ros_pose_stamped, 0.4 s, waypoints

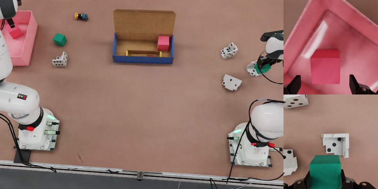R 351 -603 129, 0 0 -100, 28 -96 0, 51. L 539 794 106, -9 10 -99, -78 -63 0, 84. Camera -302 3 1166, 39 1 -92, 7 -100 2
right_pose: {position: {x: 0.3508, y: -0.6029, z: 0.1291}, orientation: {x: 0.990, y: 0.139, z: 0.002, w: 0.001}}
right_gripper: {position: 0.0506}
left_pose: {position: {x: 0.5392, y: 0.7939, z: 0.1061}, orientation: {x: -0.899, y: 0.431, z: 0.063, w: 0.028}}
left_gripper: {position: 0.0841}

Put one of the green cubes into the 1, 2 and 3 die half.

right_pose: {position: {x: 0.3663, y: -0.5950, z: 0.1021}, orientation: {x: 0.989, y: 0.145, z: 0.000, w: 0.000}}
right_gripper: {position: 0.0105}
left_pose: {position: {x: 0.5369, y: 0.7977, z: 0.0806}, orientation: {x: -0.901, y: 0.427, z: 0.063, w: 0.028}}
